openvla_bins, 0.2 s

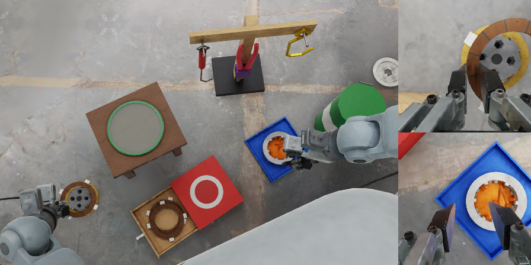R 248 70 1108, -34 18 92, 15 -96 24, 39. L -395 201 1105, -10 -9 99, 98 -15 8, 13. Camera 1200, 0 -24 -97

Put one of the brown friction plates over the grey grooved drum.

128 128 128 128 128 128 101 124 127 129 127 127 124 0
